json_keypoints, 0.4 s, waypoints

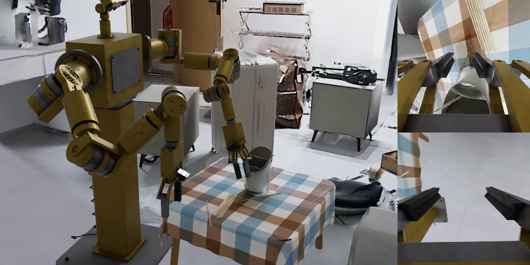R 424 -461 219, -3 0 -100, 2 -100 0, 91. L 518 94 108, 34 -28 -90, -81 40 -42, 41. Camera 934 -1617 943, -32 88 -34, 94 34 0
{"right": {"points": [427.0, -460.2, 339.3, 422.7, -405.2, 219.2, 424.9, -516.2, 219.6]}, "left": {"points": [477.3, 126.9, 216.2, 492.6, 106.3, 95.0, 542.4, 81.6, 121.1]}}

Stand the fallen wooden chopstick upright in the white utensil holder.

{"right": {"points": [427.2, -460.4, 339.4, 423.0, -405.4, 219.2, 425.0, -516.4, 219.7]}, "left": {"points": [484.6, 75.0, 195.9, 497.8, 91.3, 73.6, 534.0, 41.4, 87.1]}}
